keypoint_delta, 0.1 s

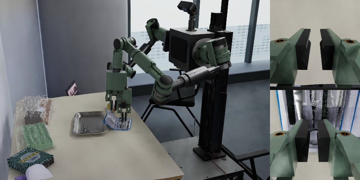R -69 831 1761, 1 100 0, -100 1 3, 9. L -111 623 1448, -10 100 1, 99 9 13, 12. Camera 858, 0 34 94, 100 0 0

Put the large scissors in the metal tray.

R499498500506499501494499501 L500505504505499500496499498
